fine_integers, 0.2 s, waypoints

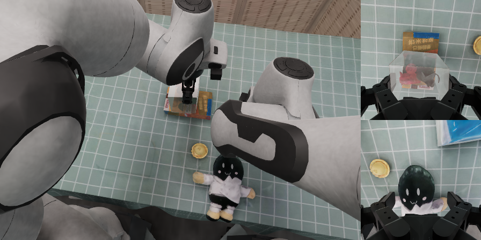R 256 -101 102, -21 7 -97, -5 -100 -6, 85. L 429 66 110, 0 0 -100, -100 -9 0, 78. Camera 28 23 827, 38 6 -92, 16 -99 0
25587,-10091,10210,-30565,642,3336,8497,42893,6558,11017,-23147,21204,22,7761

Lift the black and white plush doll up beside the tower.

25962,-9685,9744,-30508,558,3181,8493,43310,5906,11079,-23341,21010,44,3751
